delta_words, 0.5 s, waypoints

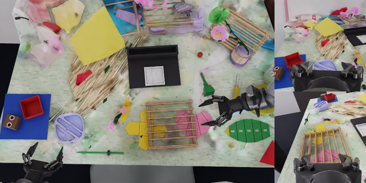R 253 1231 268, -79 60 -14, -3 19 98, 79. L -301 1108 134, 15 59 79, 98 -1 -18, 89. Camera 1326, 0 96 28, 100 0 0

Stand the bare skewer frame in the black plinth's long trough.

R left 33 down 34 near 26 tipaway 6 ccw 6 tipleft 7 open 1
